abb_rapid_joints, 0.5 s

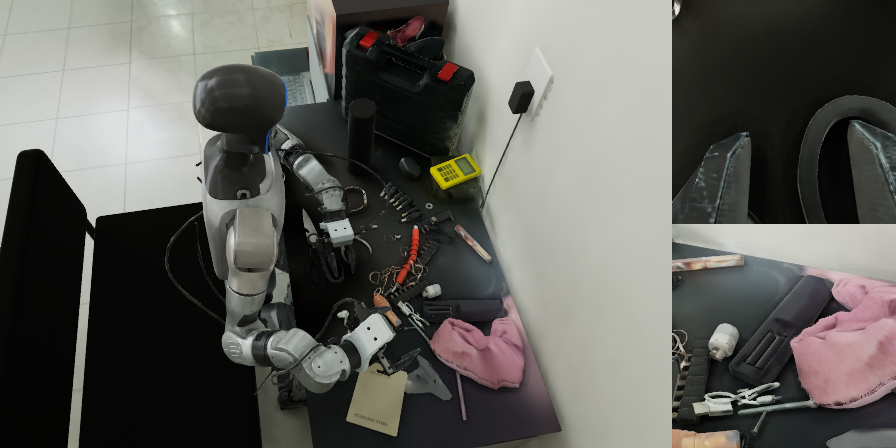R joints 8 -24 -57 -35 19 53 67, 226 -285 165, 89 35 -30, 35 -94 -6, 82. L joints -25 32 -53 -26 -13 42 -30, 167 -76 13, 4 -82 -58, -100 -5 0, 29. Camera 55 -587 1056, 9 51 -85, 98 -18 0
T_ROB_R: MoveAbsJ [8.1,-24.5,-56.9,-34.7,19.5,52.8,67.4], vmax, fine, tool0;
T_ROB_R: g_MoveTo 82.2;
T_ROB_L: MoveAbsJ [-25.1,31.7,-52.7,-26.4,-13.3,42.0,-30.5], vmax, fine, tool0;
T_ROB_L: g_MoveTo 29.1;

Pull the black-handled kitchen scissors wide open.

T_ROB_L: MoveAbsJ [-24.4,31.3,-53.6,-25.0,-12.6,40.8,-30.2], vmax, fine, tool0;
T_ROB_L: g_MoveTo 0.0;
